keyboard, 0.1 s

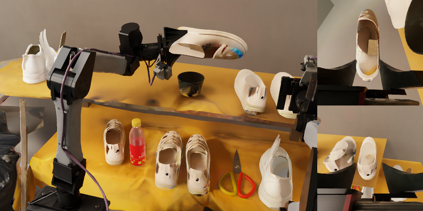R 415 495 865, 15 6 99, 99 0 -15, 86. L 87 396 1069, 100 -10 1, 9 93 36, 67. Camera 827, 0 52 85, 100 0 0

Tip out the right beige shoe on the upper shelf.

R> d2 f3 w8 L> a1 r2 s2 i3 l1 x41
